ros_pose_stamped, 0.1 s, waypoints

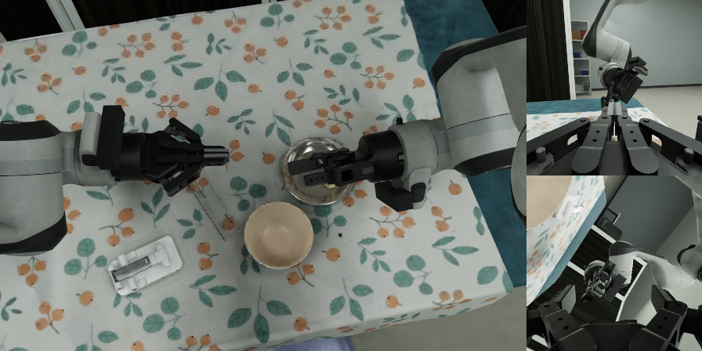R 421 -140 191, -4 100 0, -58 -2 81, 85. L 472 -23 192, -17 -99 1, -99 17 0, 1. Camera 132 -35 866, 40 -7 -91, -18 -98 0
right_pose: {position: {x: 0.4210, y: -0.1399, z: 0.1905}, orientation: {x: -0.231, y: 0.670, z: 0.676, w: 0.203}}
right_gripper: {position: 0.0849}
left_pose: {position: {x: 0.4722, y: -0.0233, z: 0.1920}, orientation: {x: 0.452, y: -0.538, z: 0.460, w: 0.543}}
left_gripper: {position: 0.0013}

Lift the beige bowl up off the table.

right_pose: {position: {x: 0.4210, y: -0.1454, z: 0.1899}, orientation: {x: -0.232, y: 0.668, z: 0.677, w: 0.202}}
right_gripper: {position: 0.0850}
left_pose: {position: {x: 0.4712, y: -0.0243, z: 0.1904}, orientation: {x: 0.467, y: -0.548, z: 0.446, w: 0.532}}
left_gripper: {position: 0.0411}
